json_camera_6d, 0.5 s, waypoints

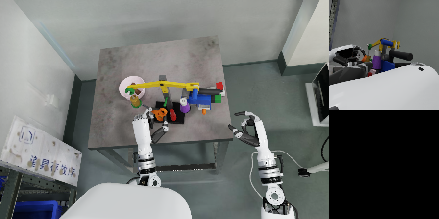R 226 35 776, -86 -51 0, 51 -85 11, 35, tips -39 122 190, -44 175 208, -50 121 152, -70 125 143, -91 130 136. L -13 14 866, 65 -71 26, -66 -70 -27, 31, tips 21 95 202, 22 162 214, 33 118 159, 55 122 155, 77 127 151. Camera 908, -15 -45 -88
{"right": {"position": [0.226, 0.035, 0.776], "rotation": [0.062, -0.094, -0.994, 0.508, -0.854, 0.112], "gripper": 0.035, "thumb": [-0.039, 0.122, 0.190], "index": [-0.044, 0.175, 0.208], "middle": [-0.050, 0.121, 0.152], "ring": [-0.070, 0.125, 0.143], "little": [-0.091, 0.130, 0.136]}, "left": {"position": [-0.013, 0.014, 0.866], "rotation": [-0.377, -0.010, 0.926, -0.657, -0.702, -0.275], "gripper": 0.031, "thumb": [0.021, 0.095, 0.202], "index": [0.022, 0.162, 0.214], "middle": [0.033, 0.118, 0.159], "ring": [0.055, 0.122, 0.155], "little": [0.077, 0.127, 0.151]}}

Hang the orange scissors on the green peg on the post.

{"right": {"position": [0.226, 0.035, 0.776], "rotation": [0.062, -0.094, -0.994, 0.508, -0.854, 0.113], "gripper": 0.038, "thumb": [-0.039, 0.122, 0.190], "index": [-0.044, 0.174, 0.208], "middle": [-0.050, 0.121, 0.152], "ring": [-0.070, 0.125, 0.143], "little": [-0.091, 0.130, 0.136]}, "left": {"position": [-0.007, 0.005, 0.866], "rotation": [-0.367, -0.024, 0.930, -0.685, -0.669, -0.288], "gripper": 0.000, "thumb": [0.021, 0.095, 0.202], "index": [0.022, 0.162, 0.214], "middle": [0.033, 0.118, 0.159], "ring": [0.055, 0.122, 0.155], "little": [0.077, 0.127, 0.151]}}
